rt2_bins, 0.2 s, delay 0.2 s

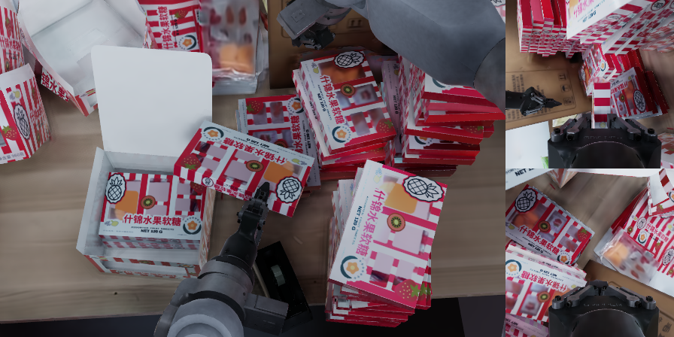R 693 -323 278, 30 6 -95, 91 29 31, 0. L 452 -159 287, 66 -59 -47, -33 34 -88, 23. Camera 148 -7 1191, 36 -15 -92, -40 -92 0

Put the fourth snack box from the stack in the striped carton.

0 128 128 128 128 128 128 255 148 159 117 129 131 144 230
